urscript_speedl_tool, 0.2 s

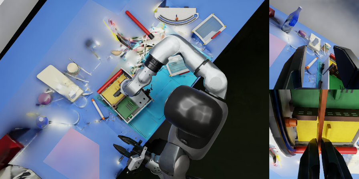R -38 1107 208, -17 97 17, -71 0 -71, 4. L -61 1068 -4, -86 -6 51, 46 -49 74, 37. Camera 1206, 0 98 18, 100 0 0

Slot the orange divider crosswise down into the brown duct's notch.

speedl(in_tool([0.008, 0.001, 0.015, 0.00, 0.00, 0.00]), a=5) # right
rq_move(255) # right
speedl(in_tool([0.000, 0.000, 0.000, 0.00, 0.00, 0.00]), a=5) # left
rq_move(137) # left
